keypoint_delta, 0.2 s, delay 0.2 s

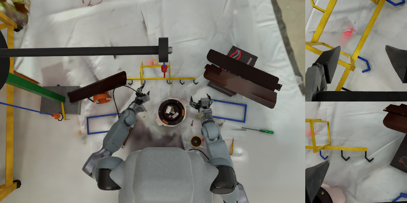R 216 1341 300, -9 56 82, 99 0 11, 101. L -138 1454 379, 34 52 78, 45 63 -62, 64. Camera 1591, -6 98 19, 100 6 0

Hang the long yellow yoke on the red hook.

L511529530487501499536505483
